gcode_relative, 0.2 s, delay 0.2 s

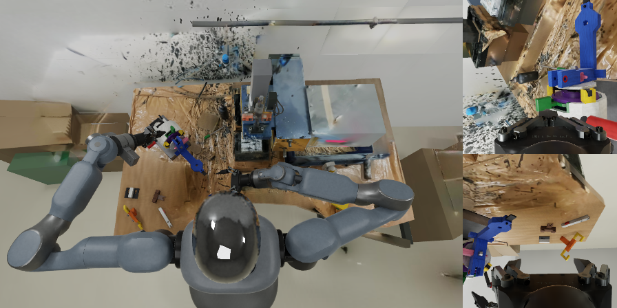R 262 59 216, 5 86 -50, -100 6 0, 83. L 485 286 254, 54 -51 -67, -42 52 -74, 0. Camera -16 -15 1283, 36 1 -93, -1 -100 -1

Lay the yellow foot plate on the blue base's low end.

T1 G91 G1 X7.3 Y-8.4 Z-3.5 A0.6 B1.9 C-3.1 S83.8
